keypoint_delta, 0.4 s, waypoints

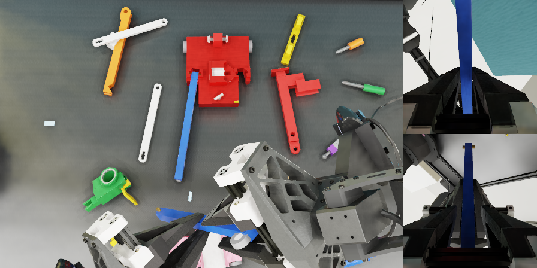R 15 480 35, -68 74 -2, 55 49 -68, 27. L -12 516 41, 66 25 71, -54 -49 68, 11. Camera 780, -1 96 27, 100 1 0

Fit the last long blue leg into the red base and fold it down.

R500506504499499506503503500 L501500500505506492493494508
